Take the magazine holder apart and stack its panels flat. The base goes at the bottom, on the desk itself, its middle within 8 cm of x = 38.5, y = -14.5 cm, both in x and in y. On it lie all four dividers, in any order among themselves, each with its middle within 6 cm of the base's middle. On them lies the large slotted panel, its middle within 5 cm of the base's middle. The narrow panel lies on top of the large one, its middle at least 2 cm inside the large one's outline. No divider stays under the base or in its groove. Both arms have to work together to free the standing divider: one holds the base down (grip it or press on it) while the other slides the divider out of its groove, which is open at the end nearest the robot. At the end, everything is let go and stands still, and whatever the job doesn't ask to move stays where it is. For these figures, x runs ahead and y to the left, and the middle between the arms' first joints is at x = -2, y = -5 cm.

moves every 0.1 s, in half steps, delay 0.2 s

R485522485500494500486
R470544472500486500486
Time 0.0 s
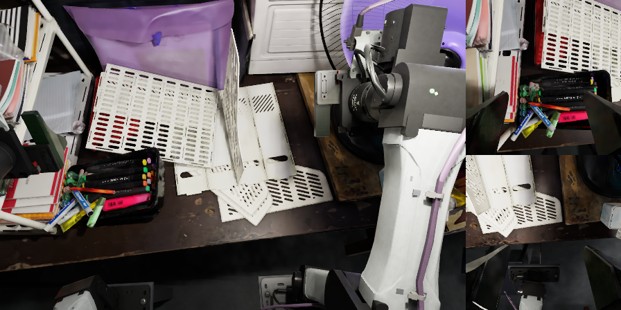C568 R552627320498587549600500504087 L416628314497555583600497505087

R455558456502480500491
R451544456510478501485
R451536460516478501485
R453540466516476501491
R462530479514480501500
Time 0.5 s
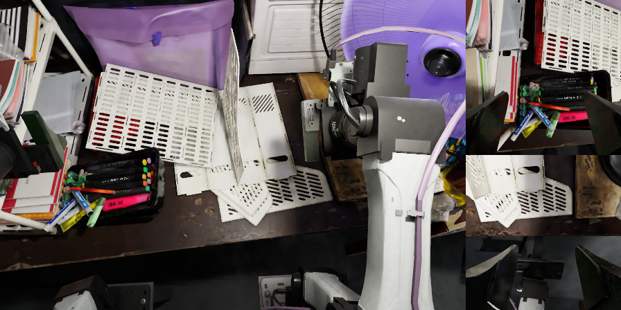C568 R546639313494590544599501512064 L416628314497555583600497505087

R462532479512480501485
R460534479512480503485
R453548466510478503490
R464532473510484503500
R462532475512484503485
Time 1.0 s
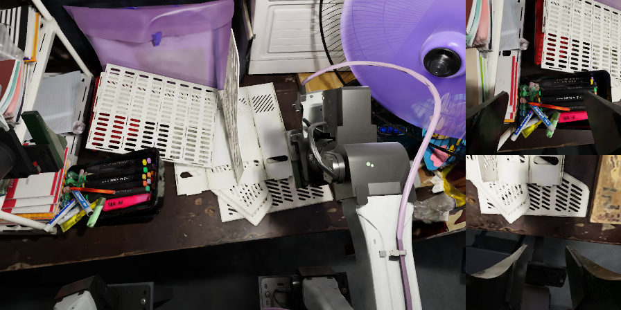C568 R538649305488589544597501525044 L416628314497555583600497505087

R462536475512484505485
R455550464510482505491
R466534473508490503500
R466534477510490505485
R464538477510490503485
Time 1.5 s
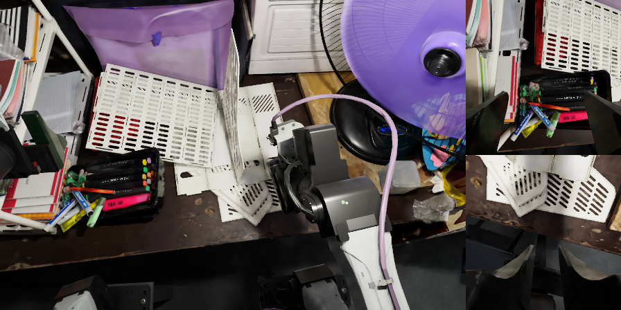C568 R531659298481588543592501538029 L416628314497555583600497505087

R459554467508488503491
R470536476508492503500
R467534483510496505486 L526512502496498500495
R463538485510494505486 L552522504492498499495
R452552474508490505494 L570532506490496499500
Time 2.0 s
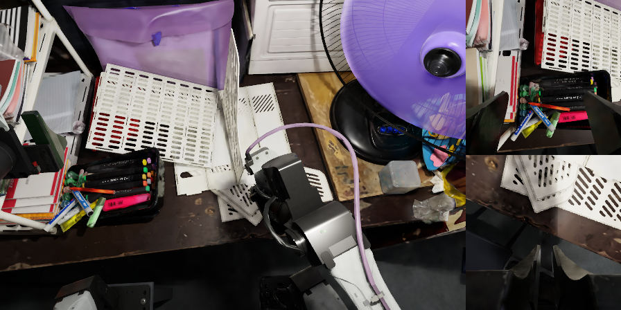C568 R522670290475588540586501551010 L417628314497555583600498505087

R465536483508494505500 L542524501492488497500
R458530497510500505500 L534524503492482499494
R445530508511502507500 L538524505492480499494
R431542505509498507500 L558534507490482499500
R449532508507502507500 L536532505490482499500
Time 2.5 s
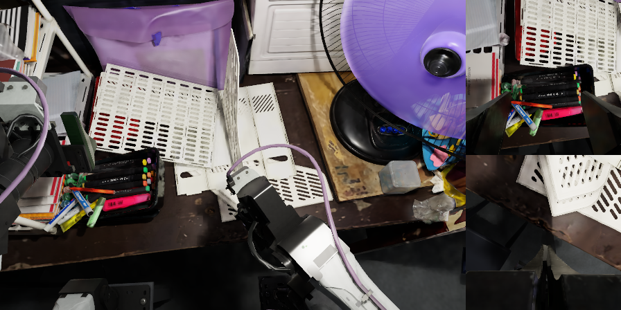C568 R514679284470587538580501560000 L430632315500560580600498501079

R451530512506506504500 L532534507490478499494
R447526516507504507500 L538534507490478499494
R439530511507500507500 L558538507488482499500
R455536510507502507500 L564542505486482499494
R473536512507506507500 L560540505486480499494
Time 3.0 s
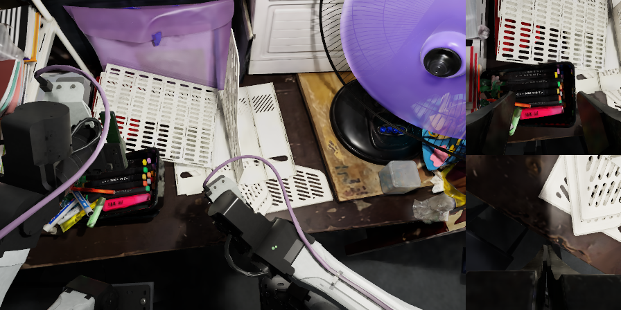C568 R504687283468587537577500564000 L444638316499565576600498503072

R485534513507508507500 L558532505488480499500
R489520513506506506500 L560524507490480499494
R489508511506504504500 L563518509492480499494
R491498509506504504500 L563518509494480500500
R495498508504504504500 L563524509492480499494
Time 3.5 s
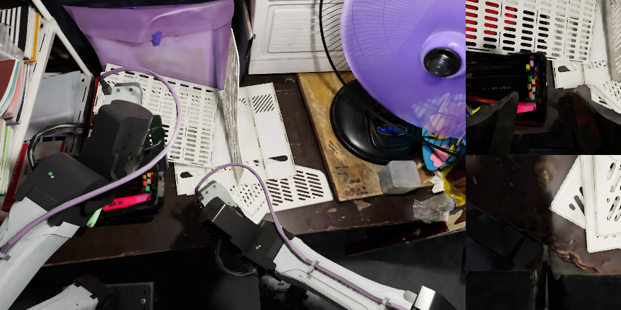C568 R501695283468587537576501565000 L458647317497572569600499506064

R500500504 L562526507490482499495
L561524509490482501500
L564524507490484501494
L566526505490484501494
L562528503490484503500
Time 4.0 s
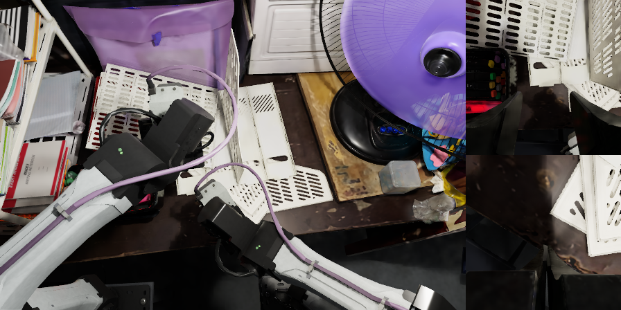C568 R499695284466586539577501564000 L476654319494578563599499511054

L562530503490486503495
L562532503490486505500
L556530502490488505500
L536522501494490506500
L524518498496490506500
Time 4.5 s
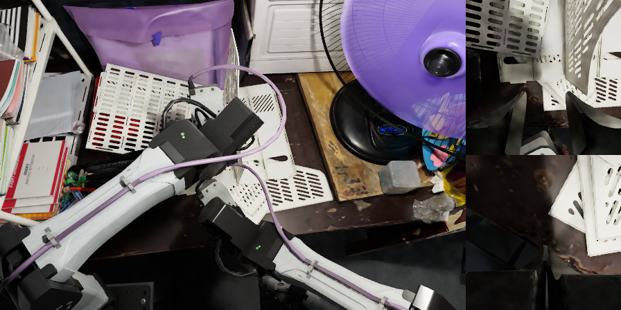C568 R500695284467586539578501563000 L493660321493582557599498515045

L520514498498492506500
L524512498497494508500
L520516498497494508500
L512516499499494510500
L504512498499494510500
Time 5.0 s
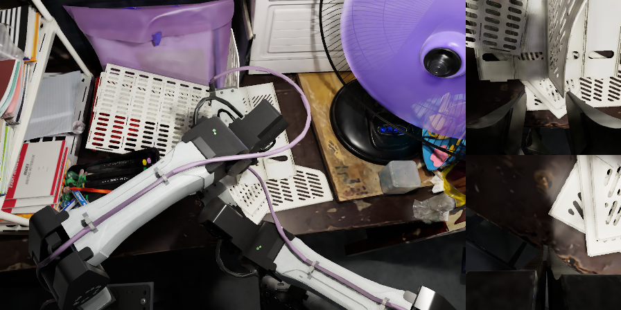C568 R500694284467586540578501563000 L501663322493583556598497517045

L502510500499494510500
L502510500499494510500
L502510500499496510500
L502512498499496510500
L496510498499496510500
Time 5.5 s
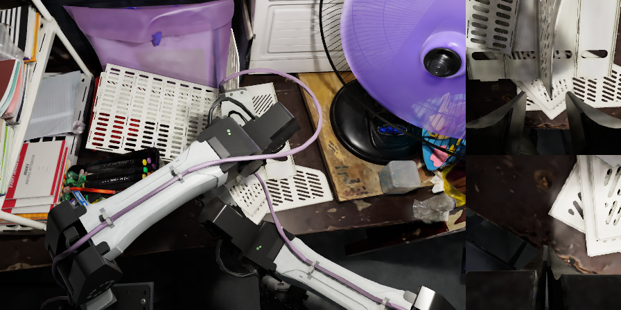C568 R500694284467586540578501563000 L506665322493583556598496518045

L492506499499496510500
L488504499499496510500
L486504499499496510500
L486506499499496510500
L486506499499496510500
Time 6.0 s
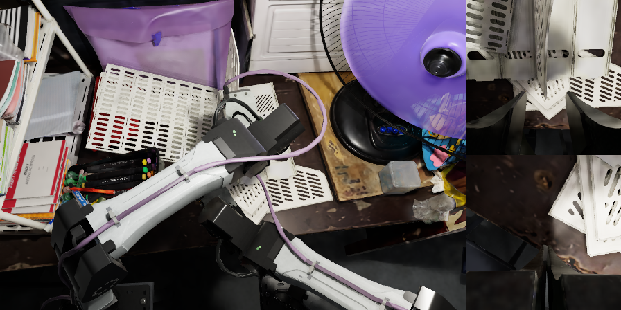C568 R500694284467586540578501563000 L508666322493583556598496518045

L488506499499496510500
L492504499500498506500
L494502498
hold
hold
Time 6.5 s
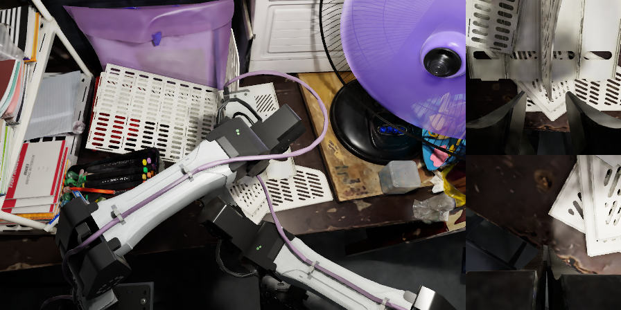C568 R500694284467586540578501563000 L506667322489583555598500520045

hold
L497518510
L494536522
L491552533
L495560544
L498564552
L502566552
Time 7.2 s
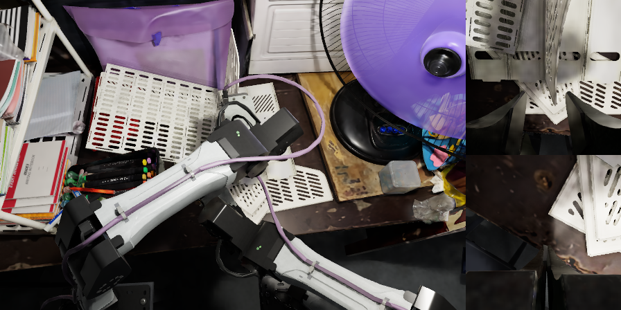C568 R500694284467586540578501563000 L505671322487583554598502520045

L507550539500504496485
L510530527500506496485
L511516517500506496491
L509510513500506496500
L507510511500506496500
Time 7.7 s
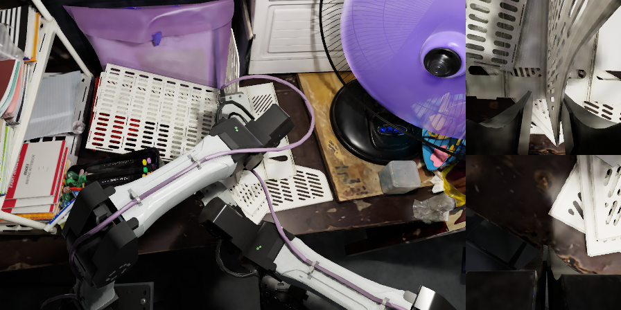C568 R500694284467586540578501563000 L503679328485583554597503522031

L507512511500506496500
L505512508498504496485
L502510504498502498485
L504506500498502498490
L500506498
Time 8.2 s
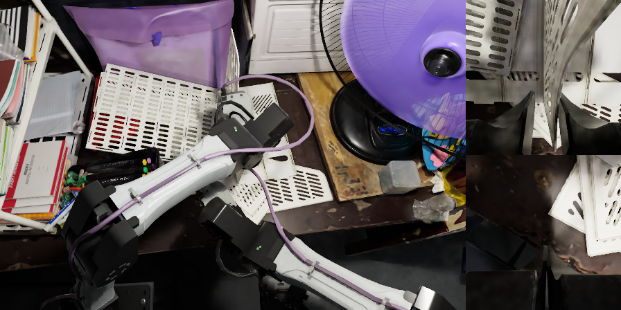C568 R500694284467586540578501563000 L504679330487582556598501520021

L500506496
L498504496
L498502498498500500485
L498502498498500500485
L496502498498500502494
